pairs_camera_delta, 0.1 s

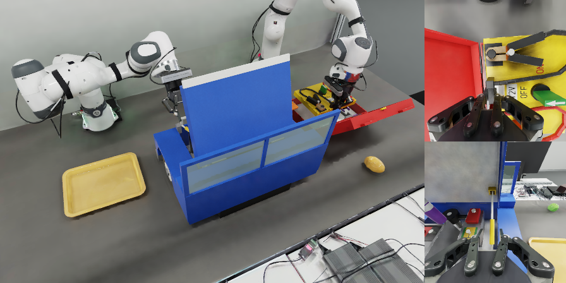R -109 -98 1176, 32 95 -1, -91 30 -29, 42. L 629 -177 1484, -1 68 73, -40 -67 62, 16. Camera 1077, 0 -70 -71

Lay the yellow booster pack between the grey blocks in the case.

R: position x=+0 y=+0 z=+0 grip=+1 | L: position x=+2 y=+7 z=+7 rotation rx=-1.0 ry=-0.8 rz=-1.3 grip=-15
